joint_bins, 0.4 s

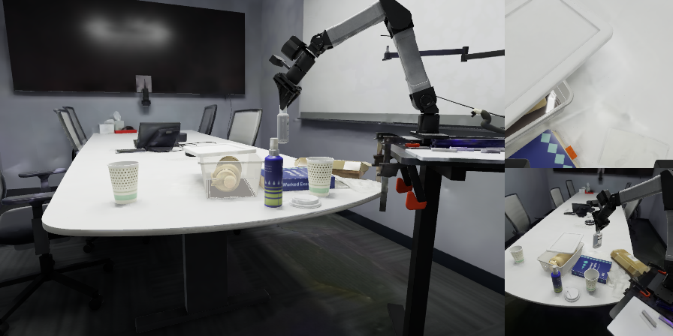R joints -4 111 85 -24 6 5, 482 -46 274, 64 -14 -76, -19 -98 2, 22. Camera 308 1168 265, 23 -96 -18, -97 -24 0

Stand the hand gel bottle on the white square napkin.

111 138 123 144 123 123 0
